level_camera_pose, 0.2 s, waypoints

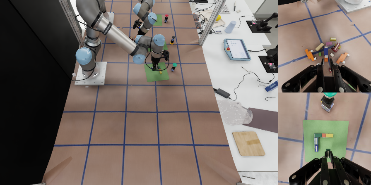R 130 971 746, 0 100 0, 17 0 -98, 15. L -33 970 1091, -46 87 19, 38 0 92, 25. Camera 1033, 0 88 47, 100 0 0
R532743436500600500517500402015 L492743523454587519538500592025

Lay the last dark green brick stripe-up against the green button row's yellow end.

R541747434500600500515500401014 L492743523454587519538500592024
